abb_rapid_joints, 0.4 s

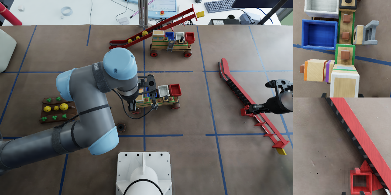R joints 41 -112 114 -54 116 63, 304 -562 84, 1 1 -100, -7 -100 -1, 25. L joints -26 -134 -102 -77 -107 10, 357 51 140, 0 0 -100, -99 -12 0, 52. Camera 184 -5 699, 32 -2 -95, -3 -100 1
T_ROB_R: MoveAbsJ [41.1,-112.3,113.6,-54.1,116.1,62.7], vmax, fine, tool0;
T_ROB_R: g_MoveTo 24.8;
T_ROB_L: MoveAbsJ [-25.6,-134.0,-102.0,-77.2,-106.9,10.4], vmax, fine, tool0;
T_ROB_L: g_MoveTo 51.7;

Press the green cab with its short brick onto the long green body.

T_ROB_R: g_MoveTo 24.5;
T_ROB_L: MoveAbsJ [-25.8,-134.1,-103.3,-76.1,-107.0,10.6], vmax, fine, tool0;
T_ROB_L: g_MoveTo 51.8;
